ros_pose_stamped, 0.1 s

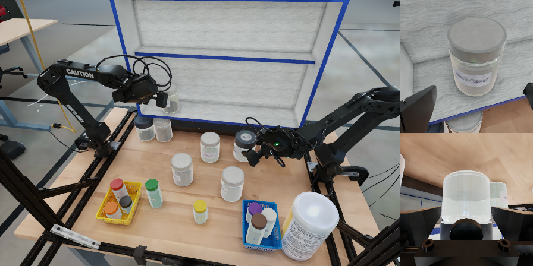R 55 -175 99, 52 66 -55, -79 61 -1, 80. L 135 223 260, 82 -22 -53, -27 -96 0, 79. Camera -604 -89 740, 74 14 -66, 16 -99 -2
right_pose: {position: {x: 0.0551, y: -0.1748, z: 0.0985}, orientation: {x: -0.390, y: 0.789, z: 0.204, w: 0.429}}
right_gripper: {position: 0.0798}
left_pose: {position: {x: 0.1346, y: 0.2233, z: 0.2603}, orientation: {x: 0.867, y: -0.119, z: 0.480, w: 0.063}}
left_gripper: {position: 0.0788}

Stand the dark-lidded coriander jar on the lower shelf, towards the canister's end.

right_pose: {position: {x: 0.0540, y: -0.1765, z: 0.1295}, orientation: {x: -0.386, y: 0.788, z: 0.207, w: 0.432}}
right_gripper: {position: 0.0597}
left_pose: {position: {x: 0.1346, y: 0.2234, z: 0.2605}, orientation: {x: 0.867, y: -0.119, z: 0.480, w: 0.064}}
left_gripper: {position: 0.0798}
